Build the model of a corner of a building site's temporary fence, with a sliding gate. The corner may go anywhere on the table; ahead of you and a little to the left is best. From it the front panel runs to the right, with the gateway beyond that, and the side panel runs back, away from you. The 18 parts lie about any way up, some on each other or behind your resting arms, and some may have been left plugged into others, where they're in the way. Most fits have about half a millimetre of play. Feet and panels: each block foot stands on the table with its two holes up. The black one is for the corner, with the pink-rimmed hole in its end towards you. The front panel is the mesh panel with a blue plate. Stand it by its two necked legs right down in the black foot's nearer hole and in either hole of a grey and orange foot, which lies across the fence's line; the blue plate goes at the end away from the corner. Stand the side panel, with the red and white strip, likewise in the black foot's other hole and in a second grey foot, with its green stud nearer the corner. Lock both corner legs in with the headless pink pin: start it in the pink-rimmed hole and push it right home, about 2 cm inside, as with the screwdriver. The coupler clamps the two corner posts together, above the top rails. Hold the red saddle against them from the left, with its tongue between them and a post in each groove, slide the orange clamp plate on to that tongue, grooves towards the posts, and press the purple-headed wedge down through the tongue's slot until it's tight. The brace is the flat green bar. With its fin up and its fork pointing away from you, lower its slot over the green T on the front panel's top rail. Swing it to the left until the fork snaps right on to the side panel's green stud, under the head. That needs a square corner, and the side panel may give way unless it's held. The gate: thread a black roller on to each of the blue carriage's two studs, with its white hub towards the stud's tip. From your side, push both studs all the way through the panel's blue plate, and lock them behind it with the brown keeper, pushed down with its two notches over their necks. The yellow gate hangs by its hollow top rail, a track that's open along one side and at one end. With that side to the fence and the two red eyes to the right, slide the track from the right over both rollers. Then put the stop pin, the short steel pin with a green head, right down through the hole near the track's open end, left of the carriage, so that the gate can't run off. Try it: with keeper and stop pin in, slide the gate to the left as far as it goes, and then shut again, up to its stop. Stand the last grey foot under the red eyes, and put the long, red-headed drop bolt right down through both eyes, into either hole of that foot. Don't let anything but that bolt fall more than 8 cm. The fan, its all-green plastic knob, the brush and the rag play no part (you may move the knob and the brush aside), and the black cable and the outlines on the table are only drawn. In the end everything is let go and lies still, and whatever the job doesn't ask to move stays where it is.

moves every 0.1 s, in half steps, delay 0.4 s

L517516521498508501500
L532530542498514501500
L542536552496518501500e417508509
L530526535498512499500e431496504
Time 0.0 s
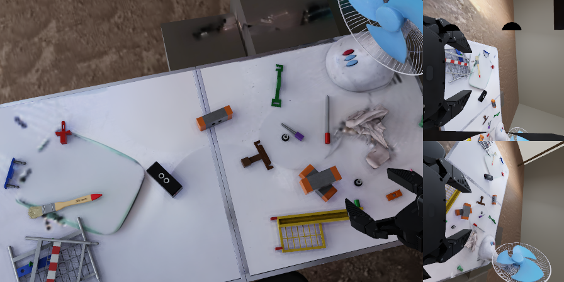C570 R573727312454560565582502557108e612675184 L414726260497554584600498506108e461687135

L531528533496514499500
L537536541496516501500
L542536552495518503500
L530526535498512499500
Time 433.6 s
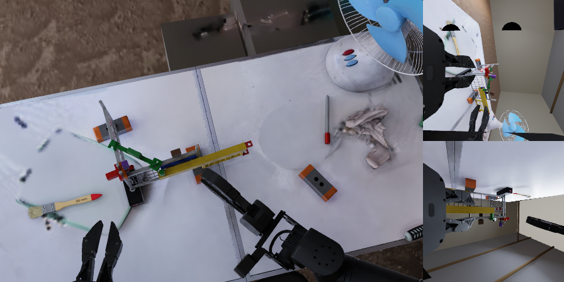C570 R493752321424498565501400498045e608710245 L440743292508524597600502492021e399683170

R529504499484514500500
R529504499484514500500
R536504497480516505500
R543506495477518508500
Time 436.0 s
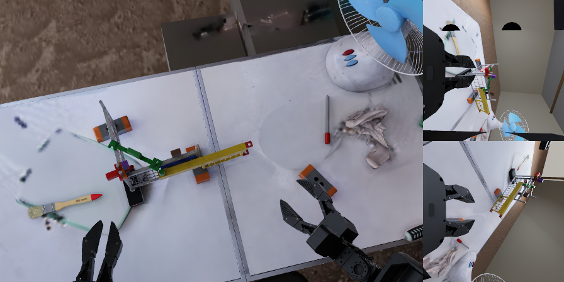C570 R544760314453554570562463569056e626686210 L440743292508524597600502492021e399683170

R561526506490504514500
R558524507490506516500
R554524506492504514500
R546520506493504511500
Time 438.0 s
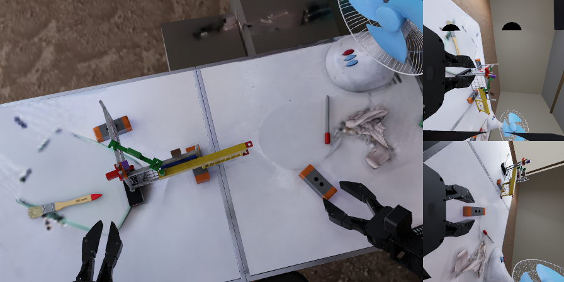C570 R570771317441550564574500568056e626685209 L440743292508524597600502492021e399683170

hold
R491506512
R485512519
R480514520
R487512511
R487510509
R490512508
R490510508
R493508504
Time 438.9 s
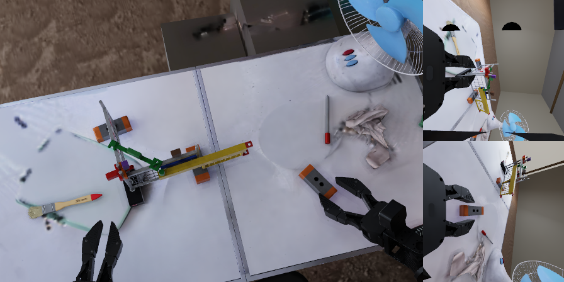C570 R568772320441549564574499568056e625688211 L440743292508524597600502492021e399683170

R493508504
R493510504
R492510506
R493508504
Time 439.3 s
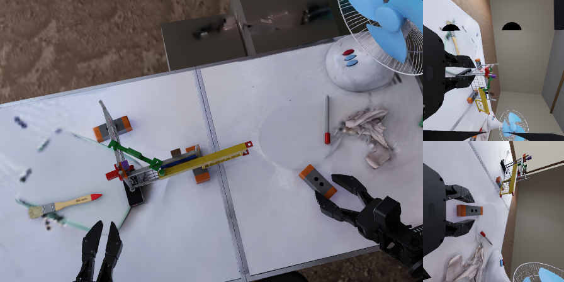C570 R566773322441549564574499568056e624690213 L440743292508524597600502492021e399683170

R496506501498500499460
R499504498498500499460
R499502498500500500460
R499502498500500500465
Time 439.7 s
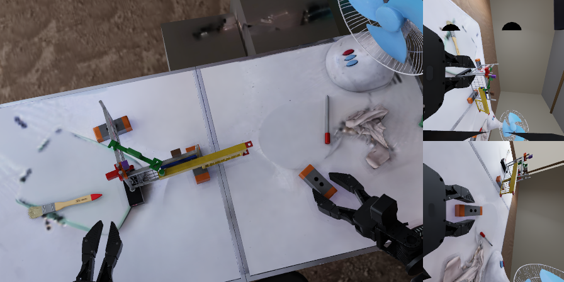C570 R565774323441549564574499568056e624691214 L440743292508524597600502492021e399683170

R499502498500500500465
R499502498500500500465
hold
hold
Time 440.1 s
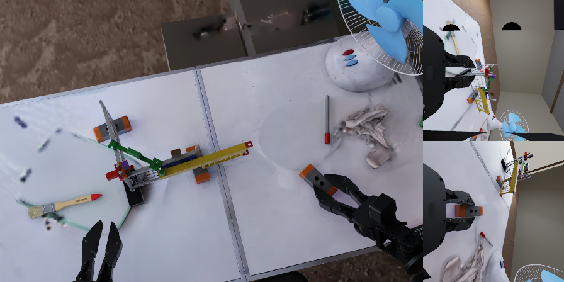C570 R565775323441550564574499568036e624692214 L440743292508524597600502492021e399683170

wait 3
R496478499
R496456499
R473456516500508500490
R450476532502516501490
R443484526501512502490
R440488530501512502490
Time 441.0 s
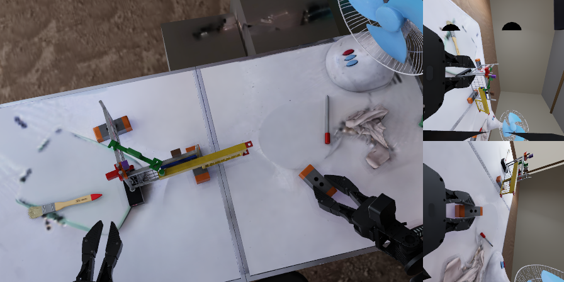C570 R564773323442550564574500568036e624691214 L440743292508524597600502492021e399683170

R437494535502516501490
R424492538503518503490
R426490538503518505490
R426490538503518505490
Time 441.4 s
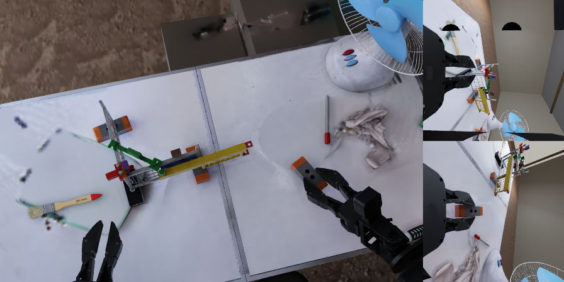C570 R557770327449551569580499560036e621693214 L440743292508524597600502492021e399683170

R432492538503516503490
R452490526503510503490
R463494521501508502490
R470498519502510501490
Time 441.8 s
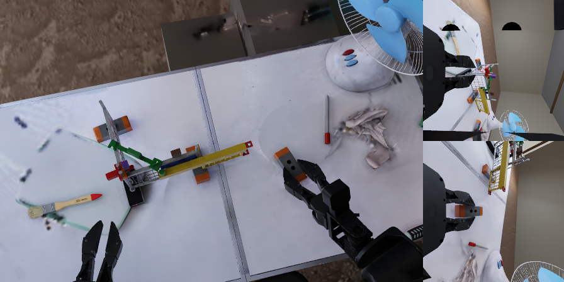C570 R545771334458551575587499549036e613702216 L440743292508524597600502492021e399683170

R466494520502508501490
R471496515501506502490e489514524
R477494515501506502490e497508526
R482496512
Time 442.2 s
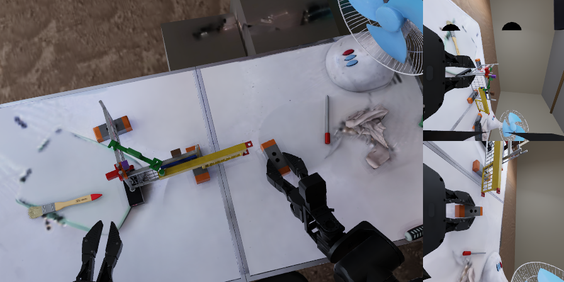C570 R537771338464550579591499541036e604709218 L440743292508524597600502492021e399683170

R485494510502502501490
R489496510
R490496508500504500490
R489496510e503504519
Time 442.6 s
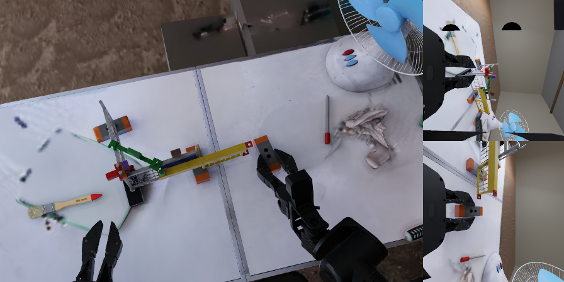C570 R532771341468550580593500537036e601712221 L440743292508524597600502492021e399683170

R487494509e506502524
R492492508502500501490
R497494505
R499496504
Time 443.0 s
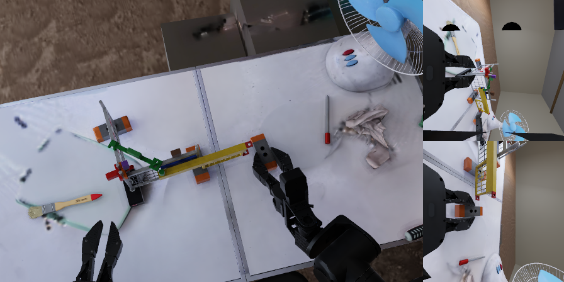C570 R530772342470550581594500535036e599713223 L440743292508524597600502492021e399683170

R499496504
R499494504
R499494504
R499494504
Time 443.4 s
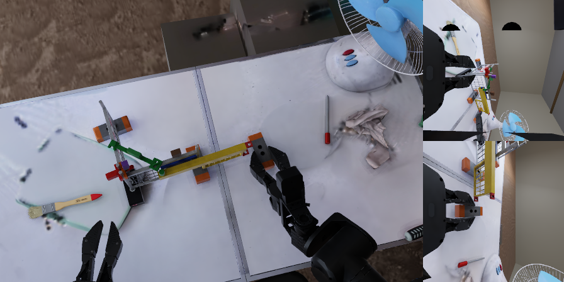C570 R528771342470550581594500535036e599713225 L440743292508524597600502492021e399683170

R499494504
R499494504
R499494502
R499494502
R499496502
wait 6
R495508497
R487516493
R478518488
R474512487
R474504489e498504514
R476504489e504502518
R481502495
R483502493
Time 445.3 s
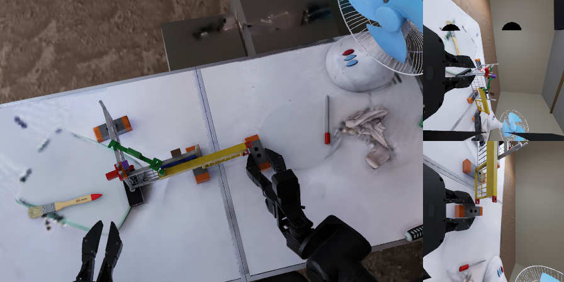C570 R525773341470550581594500534036e598714225 L440743292508524597600502492021e399683170

R487502494
R487502494
R489502495e506500516
R491502496e508500519
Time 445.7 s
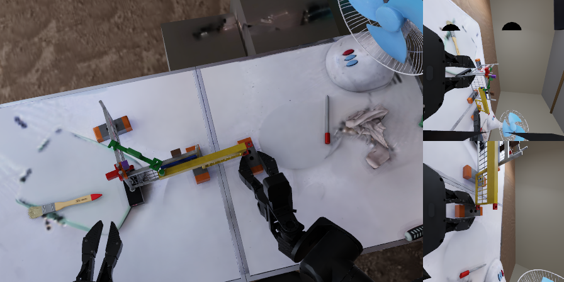C570 R521774340470550581594500534036e597715227 L440743292508524597600502492021e399683170

R492504498
R498508499
R500508500
hold
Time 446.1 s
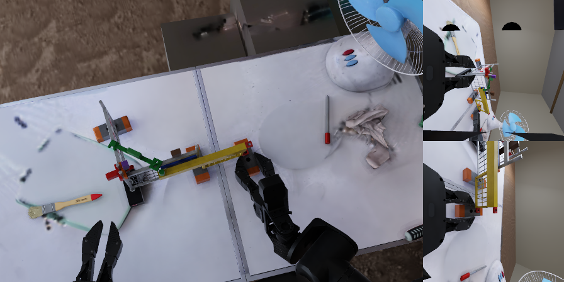C570 R519774339470550581594500534036e597715228 L440743292508524597600502492021e399683170

hold
hold
hold
R501500498
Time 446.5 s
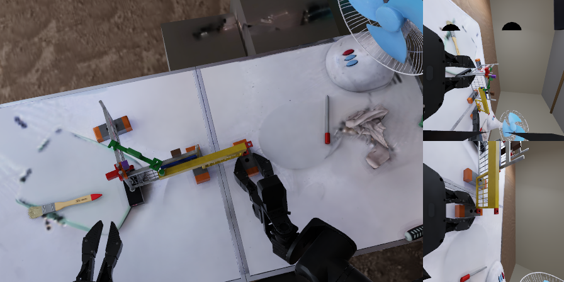C570 R519775339470550581594500534036e597715229 L440743292508524597600502492021e399683170

R501500496
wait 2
R501502498500500500514
R501502498500502500512
R501502498500500500511
R501506496
R503506497
R503506497
R503508497
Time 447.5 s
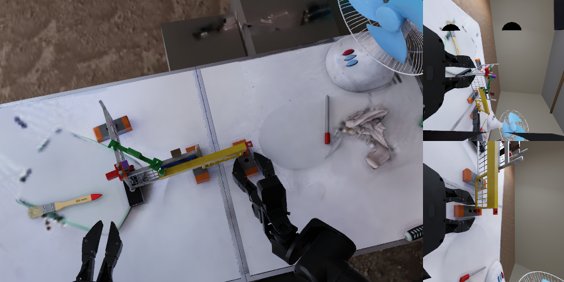C570 R518774339470549582594500534044e597715229 L440743292508524597600502492021e399683170

R503508497
R503508497
R503508497
R503508497
R503504497
R503504497
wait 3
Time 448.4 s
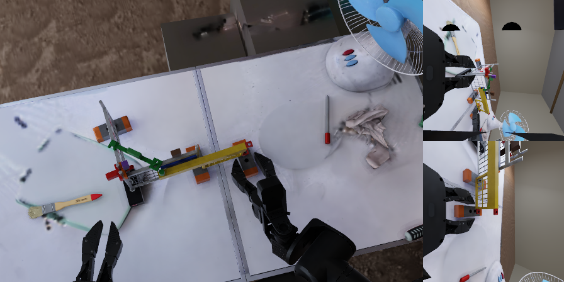C570 R518774339470549582594500534047e597715229 L440743292508524597600502492021e399683170

R509486475
R517472453
R525470446499498496486
R527472451500494492486
R525480476502486486489
R524492494503480480500
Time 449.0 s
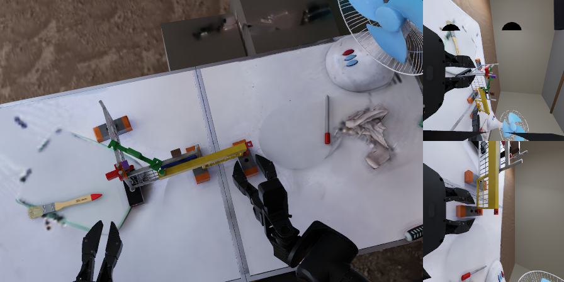C570 R519773336470549582594500534047e599714227 L440743292508524597600502492021e399683170

R526494511504476476500
R526496513505474474500
R526494517505474472500
R526494519505472472500
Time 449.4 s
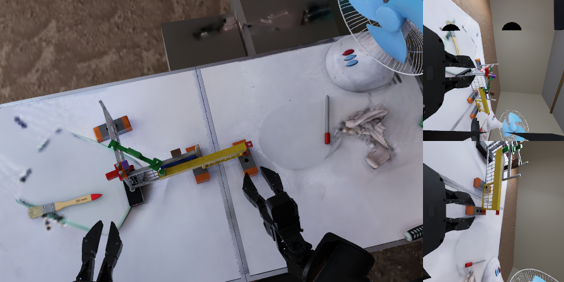C570 R524769328468552579591493541034e608709225 L440743292508524597600502492021e399683170

R523492521507472473500
R526492519507474473500
R523494516505472472500
R523494516505472472500
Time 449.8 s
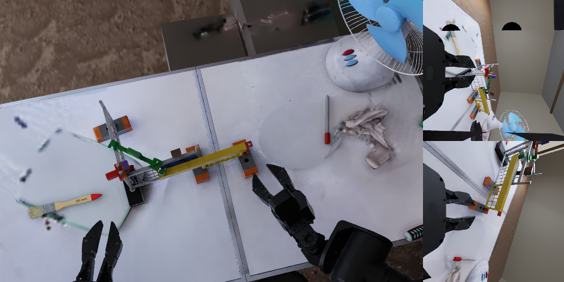C570 R529769329463557574579477557034e617703233 L440743292508524597600502492021e399683170

R522494518505472472500
R521496516505472472500
R523494516505472472500
R523494514505472474500
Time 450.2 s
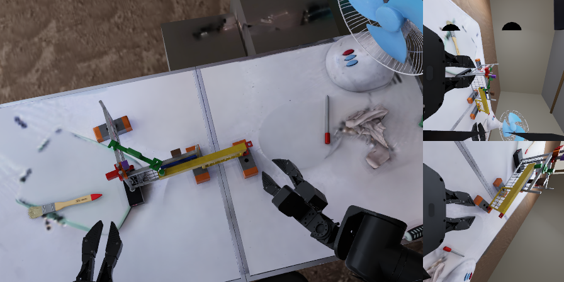C570 R534769332461562568560461570034e625696243 L440743292508524597600502492021e399683170

R523494516505472474500
R523498514505472472500
R523496516505472472500
R523496514505472472500
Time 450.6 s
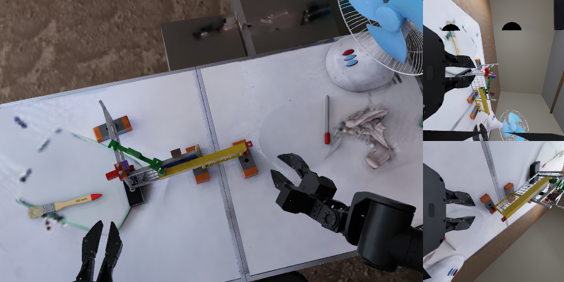C570 R539770334461568562536450579034e630688254 L440743292508524597600502492021e399683170

R525494517505474472500
R523498514505474474500
R523496516505472474500
R526498517505472472500
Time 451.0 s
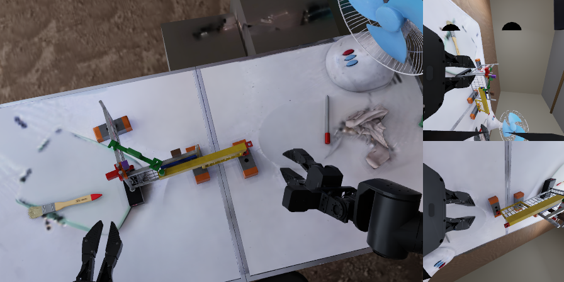C570 R544770336463574555509443582034e633680262 L440743292508524597600502492021e399683170

R526496519505474472500
R525498517505474474500
R525498517505472474500
R526498517505472472500
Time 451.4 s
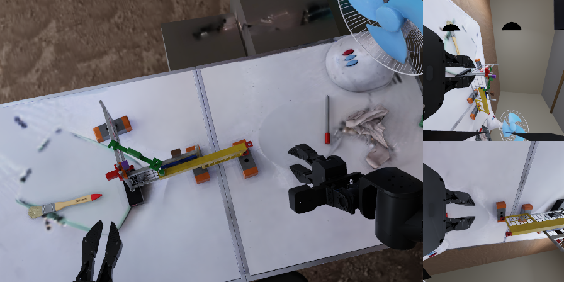C570 R549770338467580550482442580034e633673268 L440743292508524597600502492021e399683170

R526498517505474472500
R525498517505474474500
R525498517505474474500
R526496519505474474500
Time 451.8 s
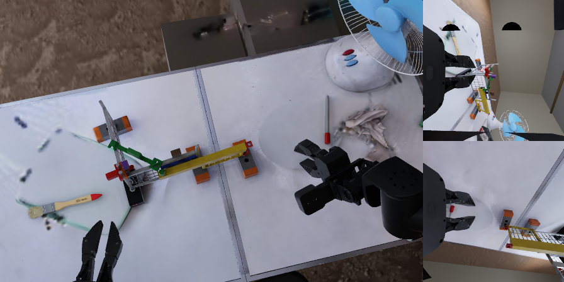C570 R554770341473584546455447572034e634669271 L440743292508524597600502492021e399683170

R526498519505472474500
R526496519505472472500
R526498517505474472500
R524496519505474474500
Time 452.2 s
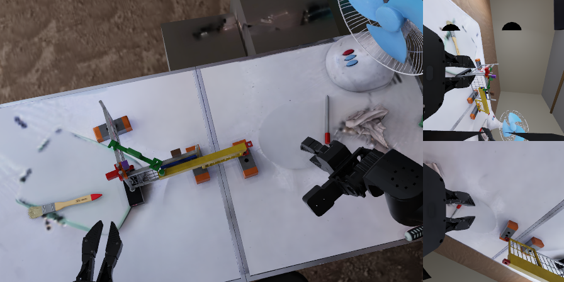C570 R559770343481588544433456559034e634667273 L440743292508524597600502492021e399683170

R524498519505474474500
R524496519505474474500
R521498516504476476500
R517498515503480480500
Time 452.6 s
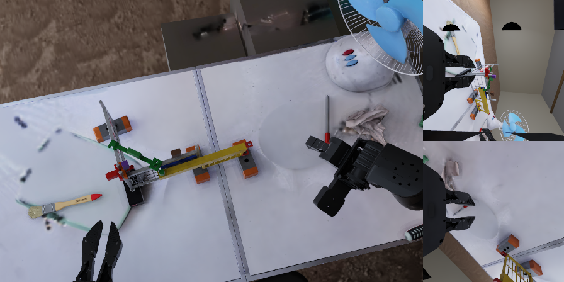C570 R564770345490589544415470543034e633666274 L440743292508524597600502492021e399683170

R511498511502484484500
R504498509502490492500
R504498507502492494500
R507498506502490492500
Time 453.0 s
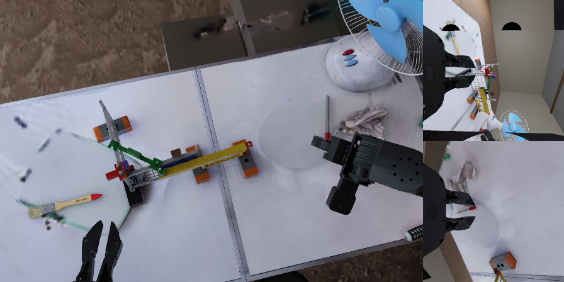C570 R570770348499589545404486525034e633666275 L440743292508524597600502492021e399683170

R508498508503490490500
R508498508503490488500
R506498508501490490500
R501498504501494496500
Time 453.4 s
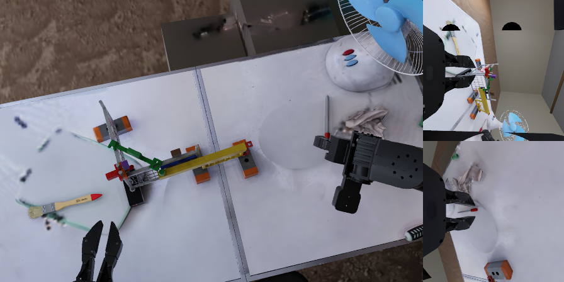C570 R572770349501589546402493517034e632666276 L440743292508524597600502492021e399683170

R500498506
hold
hold
hold
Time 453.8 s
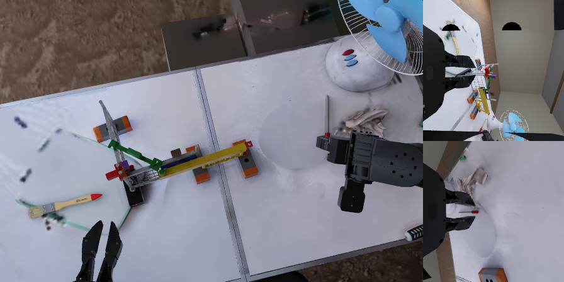C570 R574770350505588547401500511034e632667277 L440743292508524597600502492021e399683170

R496512507
R497522512498498499500
R495526511
R496514514
R496512509
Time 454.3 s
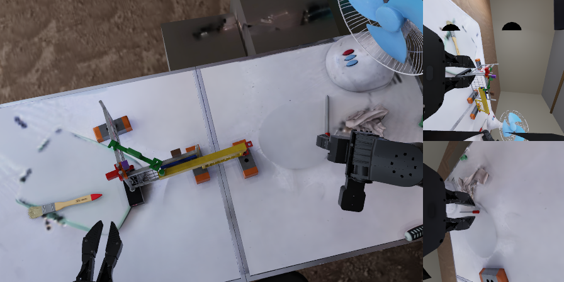C570 R574771351505588547401500510034e631667277 L440743292508524597600502492021e399683170

R496510509
R496510507
R496506507
R498506508
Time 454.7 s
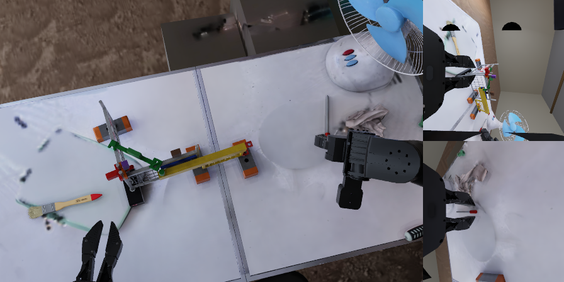C570 R574775352505588546400500509034e630671277 L440743292508524597600502492021e399683170

R498508508
R498510506
R497506505
R497502503499498502466
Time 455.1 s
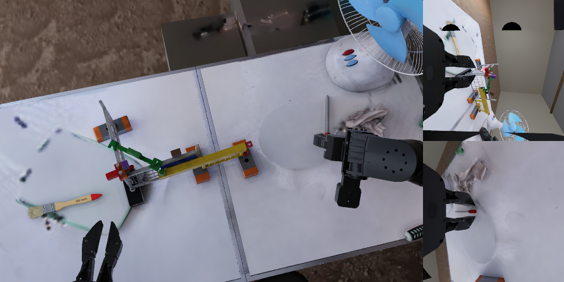C570 R573777353505588546400500510034e629672278 L440743292508524597600502492021e399683170

R497498503501498502466
R501500502500500500475
R500500500500500500488
R498500499500500500488
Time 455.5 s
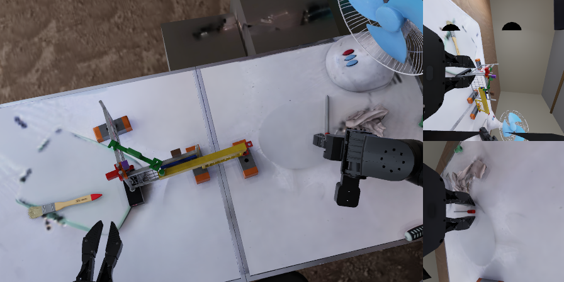C570 R573778354504588546400500509029e628674278 L440743292508524597600502492021e399683170

R498500499500500500488
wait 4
R498476499
R496450499499502502490
R490442506495510511490
R481450508490518520490
R477454508489522524490
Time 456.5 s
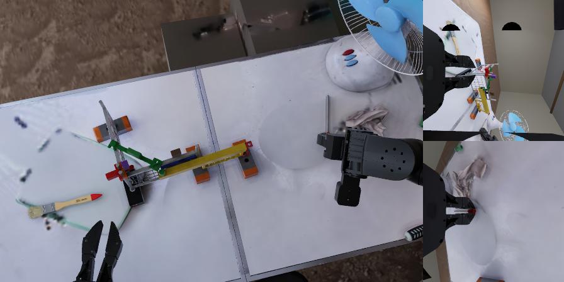C570 R573778354504588546400499509013e628673278 L440743292508524597600502492021e399683170

R475456510489524526490
R475458510488524528490
R477458508488524528490
R481460509487526526490
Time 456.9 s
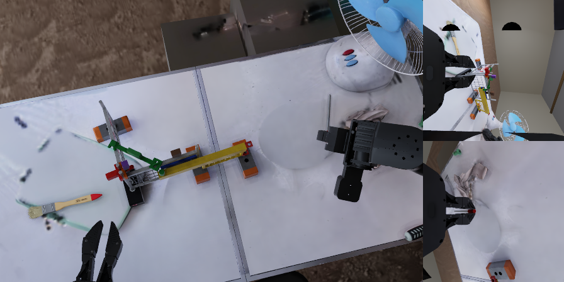C570 R570769353499592540402491518013e630668278 L440743292508524597600502492021e399683170

R480462507487526526490
R478462506487524526490
R480462505487524526490
R478462506487524526490
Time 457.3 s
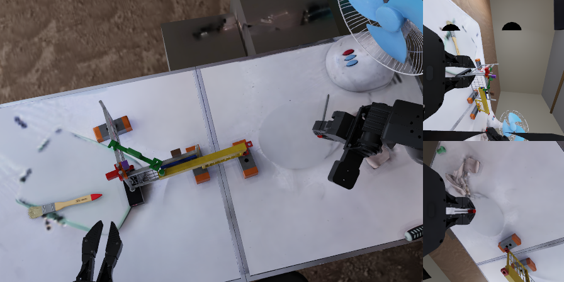C570 R564762353486594532410475536013e632664278 L440743292508524597600502492021e399683170

R480462505487526526490
R478462505487526527490
R478462505487524526490
R476464504487524526490
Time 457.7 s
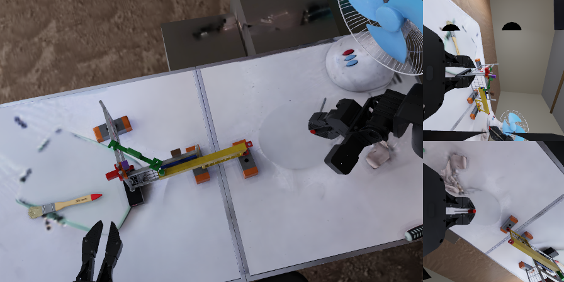C570 R559754353473593525425464555013e633661278 L440743292508524597600502492021e399683170

R476462504487524526490
R477464502487524526490
R477462502487524526490
R478464498487524526490
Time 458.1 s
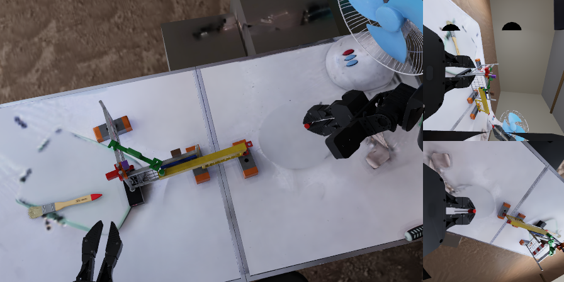C570 R554747353460589521444458571013e634658277 L440743292508524597600502492021e399683170

R477466500488522524490
R476470496488520522490
R474468495488522524490
R478472490489518520490
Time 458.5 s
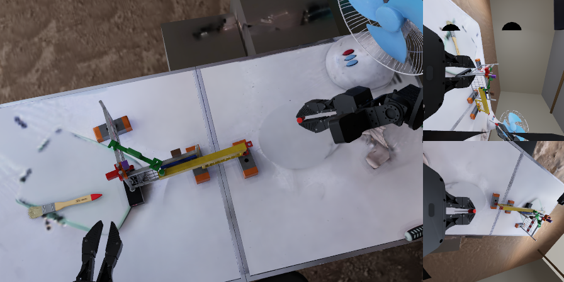C570 R548740353446582521467457584013e635654276 L440743292508524597600502492021e399683170

R482478489490514514490
R480478489492514514490
R480478490492514514490
R479478484490512514490
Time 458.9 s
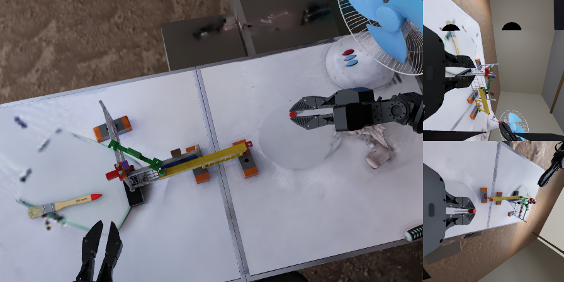C570 R542733352436574523488461591013e635649276 L440743292508524597600502492021e399683170

R479476484492512514490
R479476484493512513490
R479480484493512513490
R468472479490518520490
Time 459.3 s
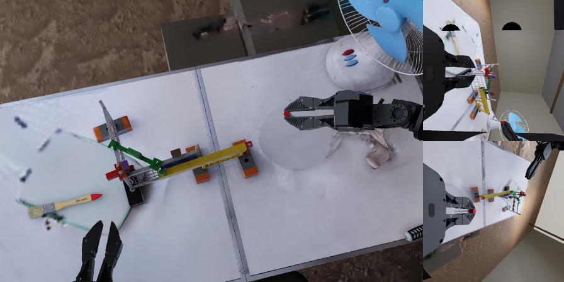C570 R538728350431568525501467594013e636645275 L440743292508524597600502492021e399683170

R458464470487522526490e498470501
R459470466486520523490e498476501
R466478472489516518490
R473482478490512514490
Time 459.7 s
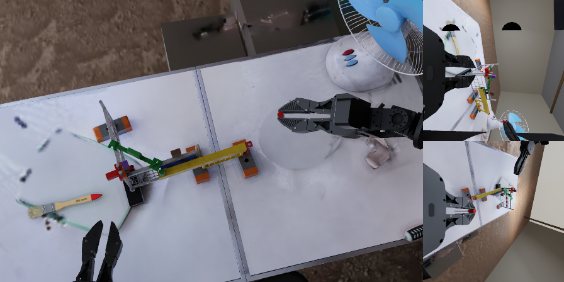C570 R533723348426561529514473595013e636642275 L440743292508524597600502492021e399683170

R483490485493508511490
R486494490496508509490
R486498490496508509490
R485500488496506509490
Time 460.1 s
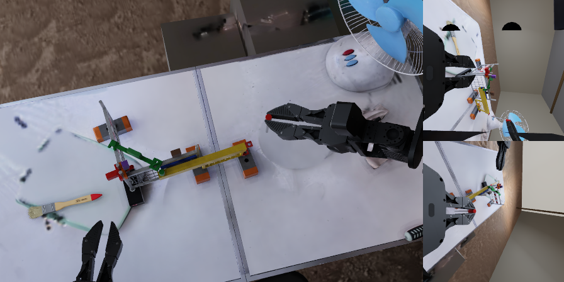C570 R526718342422552534531485594013e636639275 L440743292508524597600502492021e399683170

R488502491496506507490
R490502491497506505490
R490500491497506505490
R487498493496504507490
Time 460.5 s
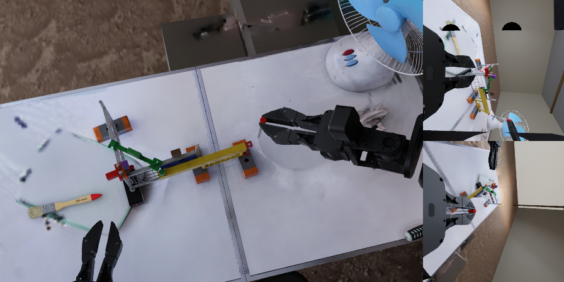C570 R523716340421549537537490592013e636640275 L440743292508524597600502492021e399683170

R487500493496504507490
R495500497
hold
hold
